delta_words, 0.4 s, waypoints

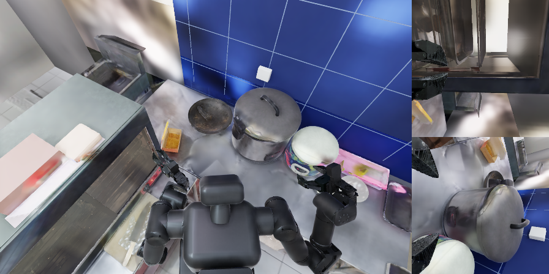R 464 1010 457, -34 57 75, 91 -2 42, 95. L -309 1075 598, -68 0 74, 74 0 68, 15. Camera 1419, -2 84 55, 100 2 0

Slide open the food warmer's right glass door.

L left 19 up 1 away 23 tipaway 0 close 3
